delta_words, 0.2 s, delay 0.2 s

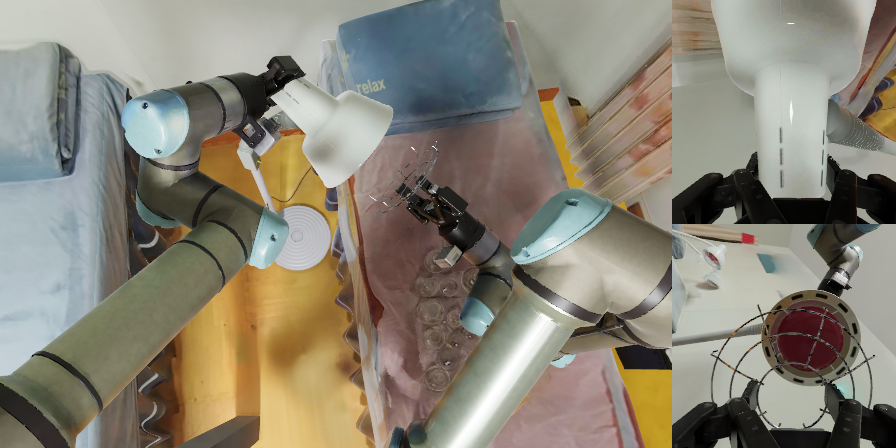R 151 856 350, -75 -38 54, 36 -92 -14, 69. L -86 687 468, 44 64 63, -63 72 -30, 64. Camera 1394, 0 95 30, 100 0 0

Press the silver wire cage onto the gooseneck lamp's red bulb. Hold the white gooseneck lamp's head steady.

R left 56 up 53 away 4 tipaway 4 ccw 6 tipleft 5 close 14 L right 0 tipaway 0 close 19
